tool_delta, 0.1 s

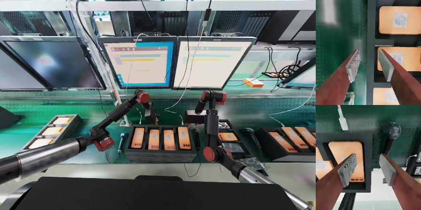R 247 571 376, 0 100 1, 100 0 -4, 39. L -14 575 423, 34 94 -1, -1 -1 -100, 32. Base. Head 0 41. Camera 789, 0 68 73, 100 1 0

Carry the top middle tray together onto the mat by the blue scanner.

R500500500500500500499 L499500503500500501499 B500500500
